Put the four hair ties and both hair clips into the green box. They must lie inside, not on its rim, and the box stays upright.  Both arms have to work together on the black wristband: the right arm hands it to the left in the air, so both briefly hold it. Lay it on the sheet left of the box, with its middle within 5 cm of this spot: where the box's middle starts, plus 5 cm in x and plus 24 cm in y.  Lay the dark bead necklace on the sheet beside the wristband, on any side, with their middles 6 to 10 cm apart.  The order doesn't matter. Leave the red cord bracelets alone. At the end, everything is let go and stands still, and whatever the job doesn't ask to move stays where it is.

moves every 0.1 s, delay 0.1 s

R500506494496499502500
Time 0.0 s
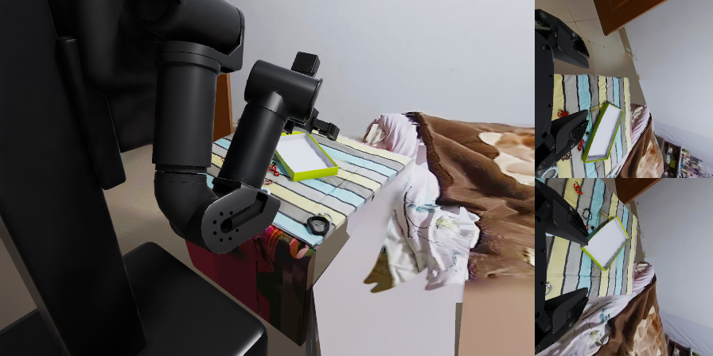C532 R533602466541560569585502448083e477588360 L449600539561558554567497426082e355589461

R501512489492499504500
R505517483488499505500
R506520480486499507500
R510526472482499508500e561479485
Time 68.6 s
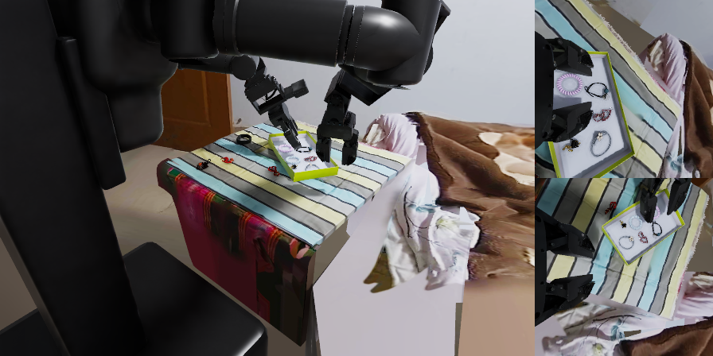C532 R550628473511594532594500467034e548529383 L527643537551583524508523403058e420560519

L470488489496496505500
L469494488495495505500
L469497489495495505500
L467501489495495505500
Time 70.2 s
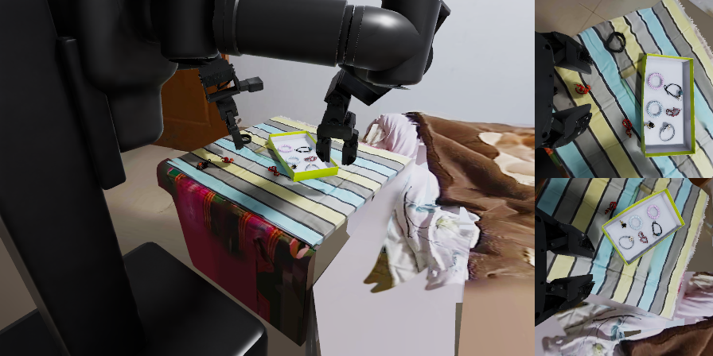C532 R550628473511594532594500467034e548529383 L474640520518598512530506405063e391567524

L466503489496496506500
L466503488496495506500e478491507
L467504488496495505500e478488508
L479502494498498503500
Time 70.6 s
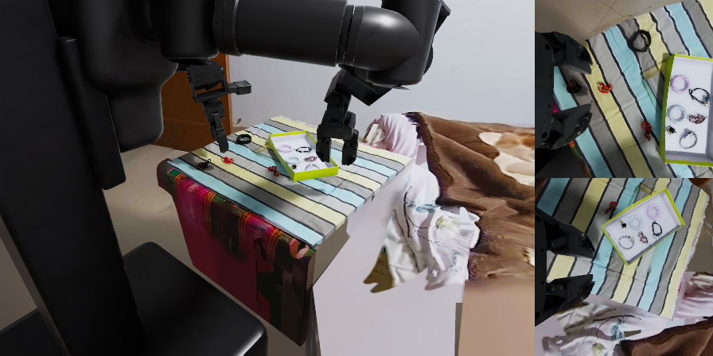C532 R550628473511594532594500467034e548529383 L461641515509599507536503407063e383566525

L483503495498498503500
L483503494497497503500
L481505494498497504500
L485504494498498503500e492491505
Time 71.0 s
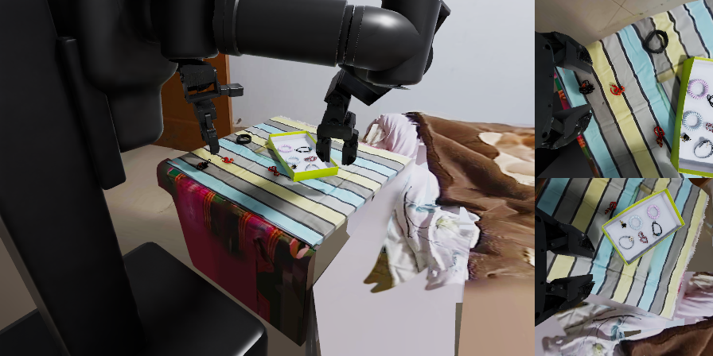C532 R550628473511594532594500467034e548529383 L454642513505600504540502408063e378564526

L488503495498499502500e494489507
L490502499499499502500
L493503497
L494503497
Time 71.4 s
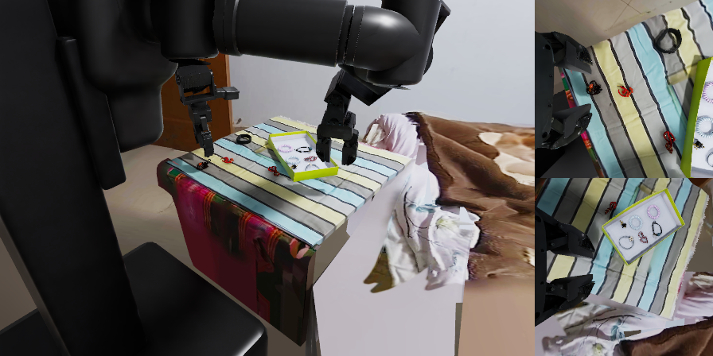C532 R550628473511594532594500467034e548529383 L449643512502600502541501409063e376561527

L493503497499499501500
L493503497e497493504
L493503497499498502500e498492505
L495501500
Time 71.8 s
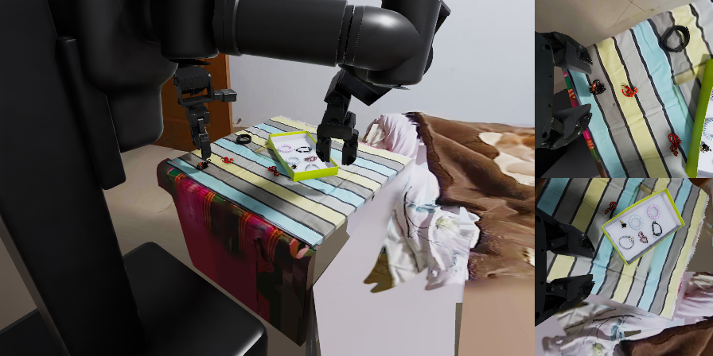C532 R550628473511594532594500467034e548529383 L447645510501600500543500410063e374560528

hold
hold
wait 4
L500508501
L501516502
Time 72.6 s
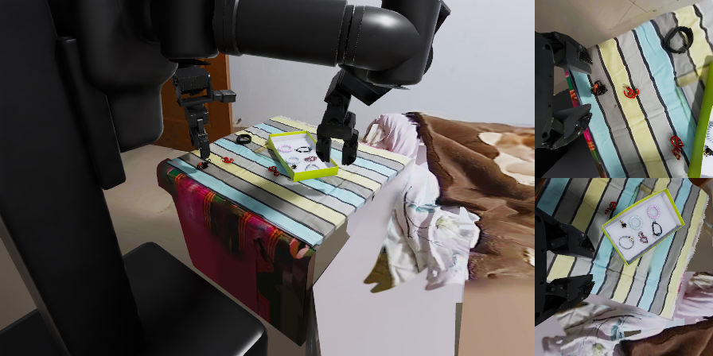C532 R550628473511594532594500467034e548529383 L446645511500600501543501410063e374559528

L500521502
L499522500
L498518500
L498513498
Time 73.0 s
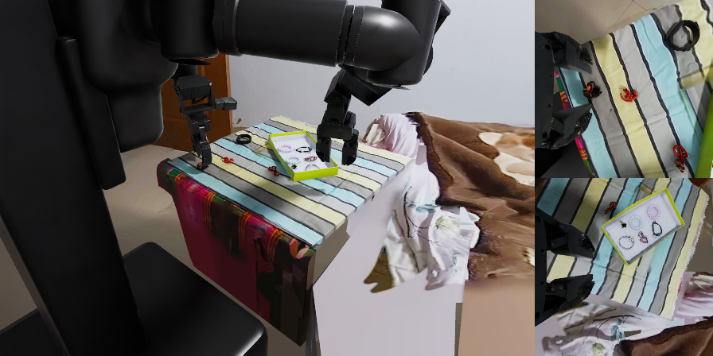C532 R550628473511594532594500467034e548529383 L447652512500600501544501410063e376561527

L499508498
L500505498
L500503499499501500460
L500502499499501500460
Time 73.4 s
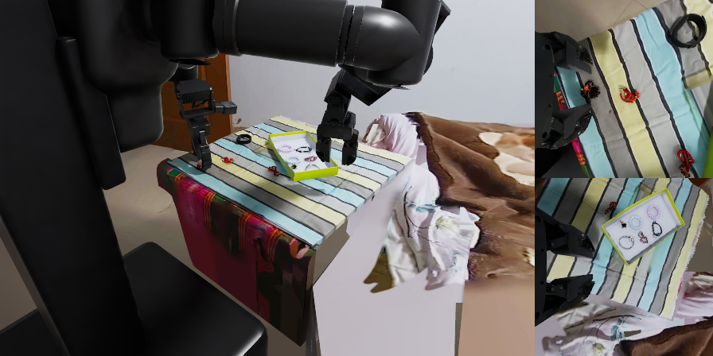C532 R550628473511594532594500467034e548529383 L446655512500600501543501410060e376563527

L500501500500500500460
L500501500500500500461
L499500499500500500468
L499499499500500500468
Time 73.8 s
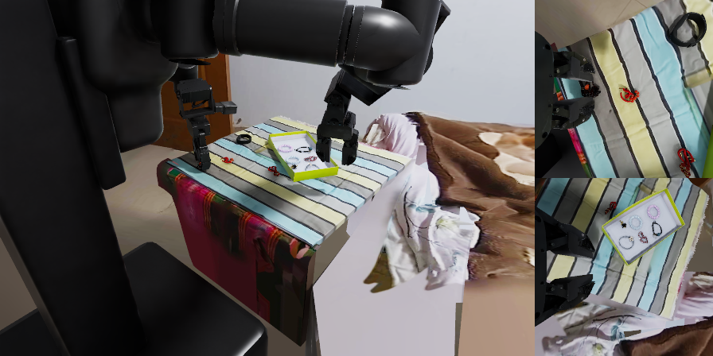C532 R550628473511594532594500467034e548529383 L446655512500600500543500410033e376562527

L499500499500500500468
L500487501
L501474502
L506467508
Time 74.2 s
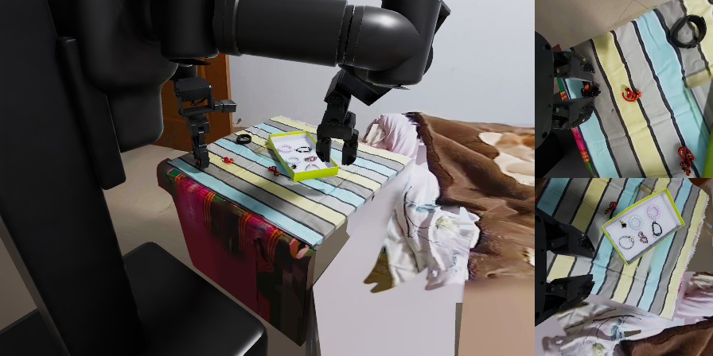C532 R550628473511594532594500467034e548529383 L446652512499600500543500410033e376561527

L509468511
L507481508
L503493504
hold
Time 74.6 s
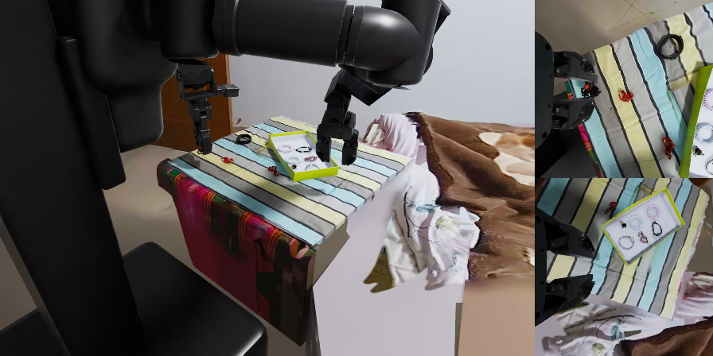C532 R550628473511594532594500467034e548529383 L448642515500600500543500410033e376557530

hold
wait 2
L506500505
L511499511500499500490
L517499518
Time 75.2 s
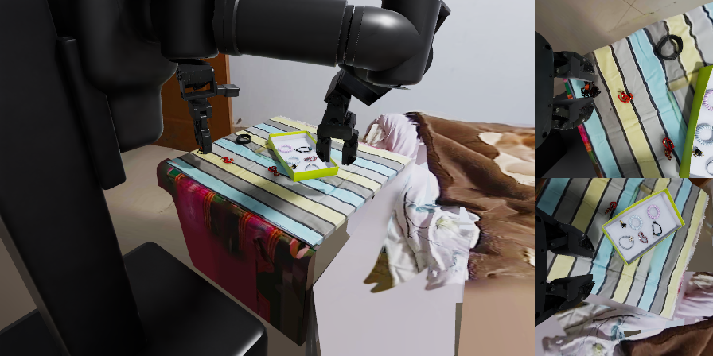C532 R550628473511594532594500467034e548529383 L449642516500600500543500410033e377557530

L520499522500498500490
L522499525500497499490
L522500525500497499490
L522503525
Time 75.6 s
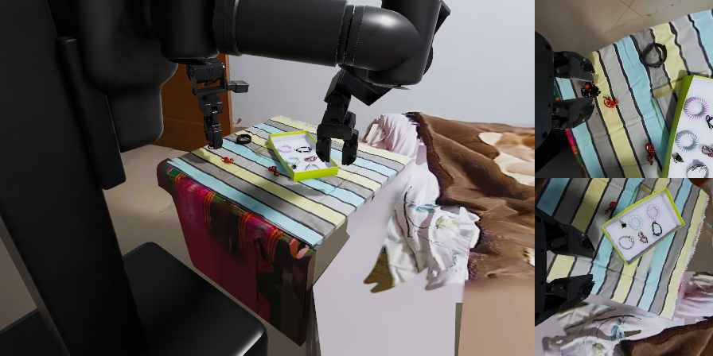C532 R550628473511594532594500467034e548529383 L456642524500600500546500411033e385556531

L522505524501498500490
L521509524501497500490
L519511522
L511508513500498500490
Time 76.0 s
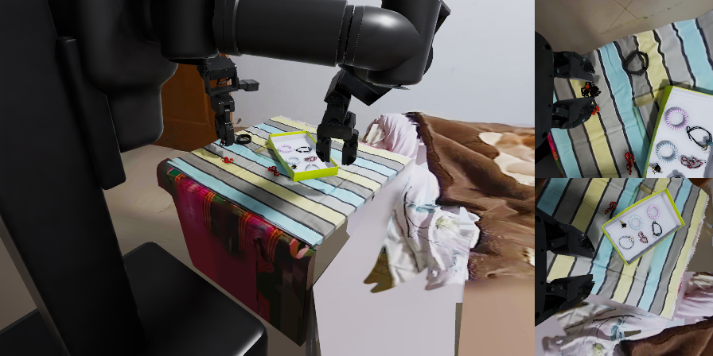C532 R550628473511594532594500467034e548529383 L465645534500600500548500412033e395556531

L509508510
L508512510
L508511509500499501490
L505510507
